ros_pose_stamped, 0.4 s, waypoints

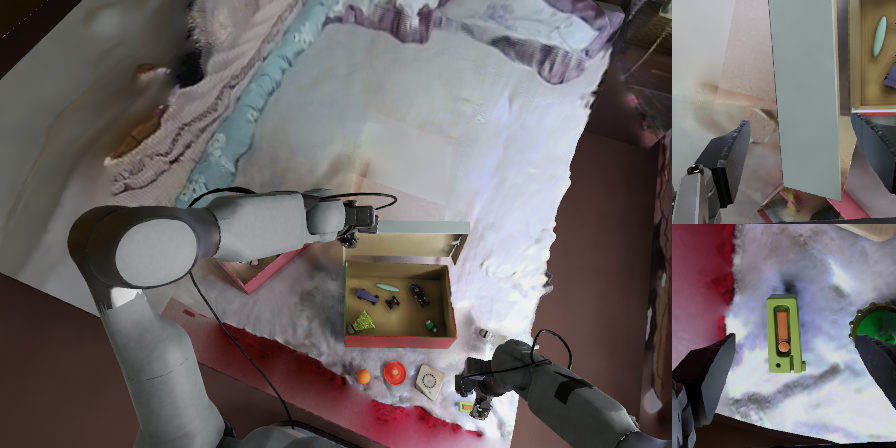R 324 -286 68, -16 -4 -99, 96 22 -16, 78. L 567 156 345, 44 -9 -89, -86 -33 -39, 65. Camera 120 29 1289, 41 17 -90, 38 -93 0
right_pose: {position: {x: 0.3235, y: -0.2860, z: 0.0677}, orientation: {x: -0.621, y: -0.779, z: 0.065, w: 0.050}}
right_gripper: {position: 0.0777}
left_pose: {position: {x: 0.5675, y: 0.1557, z: 0.3452}, orientation: {x: -0.788, y: 0.571, z: -0.209, w: 0.095}}
left_gripper: {position: 0.0647}

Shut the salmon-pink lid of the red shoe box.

right_pose: {position: {x: 0.3261, y: -0.2255, z: 0.0846}, orientation: {x: -0.668, y: -0.740, z: -0.010, w: 0.075}}
right_gripper: {position: 0.0916}
left_pose: {position: {x: 0.5671, y: 0.1553, z: 0.3448}, orientation: {x: -0.786, y: 0.572, z: -0.213, w: 0.098}}
left_gripper: {position: 0.0640}
